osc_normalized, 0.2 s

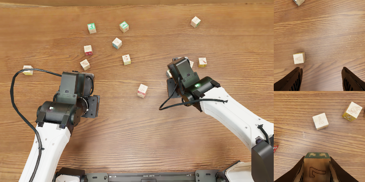R 336 -103 101, 45 4 -89, 11 -99 1, 29. L 261 208 158, 40 -7 -91, -16 -99 0, 51. Camera 38 53 907, 32 -1 -95, -2 -100 0

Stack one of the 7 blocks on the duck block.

[0.011, 0.182, 0.047, -0.016, 0.004, 0.397, 0.64, 0.000, 0.000, 0.000, 0.000, 0.000, 0.000, -0.06]
